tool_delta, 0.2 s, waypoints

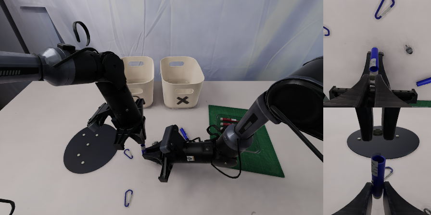R -42 438 263, -91 37 20, 22 2 97, 12. L -60 364 268, 26 96 -7, 21 1 98, 7. Camera 493, 0 68 74, 100 0 0

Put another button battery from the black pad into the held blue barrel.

R499501500500500500488 L493500512500501500493
